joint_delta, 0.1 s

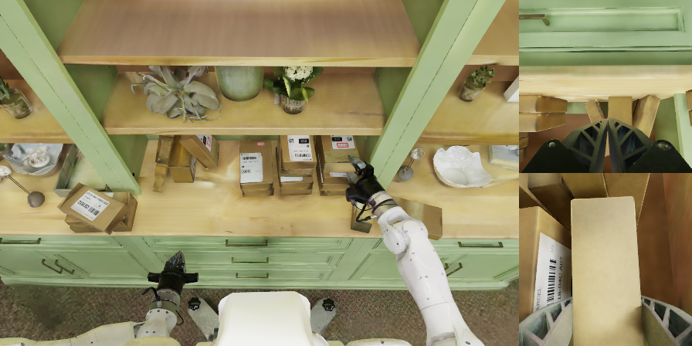R joints 93 38 -100 -92 -37 -13 5, 615 -300 184, 93 35 -13, 14 0 99, 48. L joints 62 -2 11 -135 131 30 -59, 347 266 72, 91 -2 -40, 2 100 1, 0. Camera -3 3 1085, 54 0 -84, -1 -100 -1

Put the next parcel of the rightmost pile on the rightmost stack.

R500500500501500500500463
